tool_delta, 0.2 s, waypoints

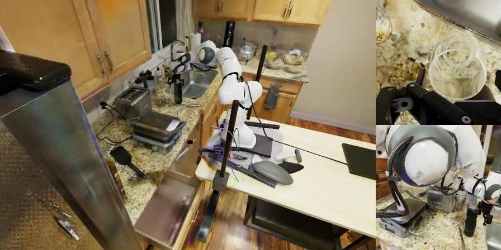R -121 869 1578, -16 99 0, 99 16 0, 85. Camera 964, 0 64 77, 100 0 0

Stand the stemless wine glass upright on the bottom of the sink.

R505499508499501500500
